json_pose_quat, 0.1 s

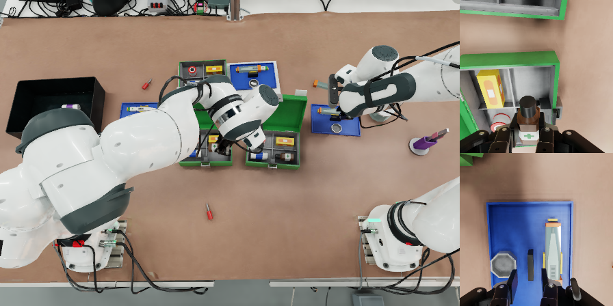R 424 -405 62, 0 0 -100, 100 -9 0, 33. L 270 78 96, -6 42 -90, -100 0 7, 27. Camera -99 25 1034, 35 1 -94, 0 -100 -1
{"right": {"position": [0.424, -0.405, 0.062], "rotation": [0.001, 0.738, 0.674, -0.001], "gripper": 0.033}, "left": {"position": [0.270, 0.078, 0.096], "rotation": [0.129, -0.683, 0.696, 0.178], "gripper": 0.027}}

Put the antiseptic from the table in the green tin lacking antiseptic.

{"right": {"gripper": 0.034}, "left": {"position": [0.272, 0.082, 0.087], "rotation": [0.145, -0.679, 0.692, 0.199], "gripper": 0.000}}
